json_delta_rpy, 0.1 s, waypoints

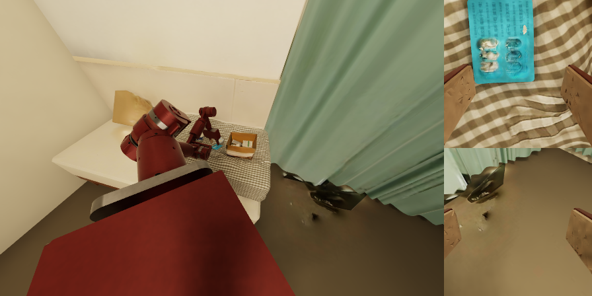R 603 -392 155, 80 3 -60, 3 -100 0, 74. L 327 729 80, 22 -17 -96, 44 -86 25, 61. Base. Head 63 45. Camera 39 67 794, 32 60 -73, 89 -45 2

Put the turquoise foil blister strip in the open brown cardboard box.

{"right": {"position": {"x": 0.4, "y": 0.6, "z": 0.0}}, "left": {"position": {"x": -9.0, "y": 2.8, "z": -10.1}, "rotation": {"roll": -0.2, "pitch": 1.2, "yaw": 1.9}}, "base": {"forward": 0.0, "left": 0.0, "turn_left": 0.1}, "head": {"pan": -0.2, "tilt": 0.0}}
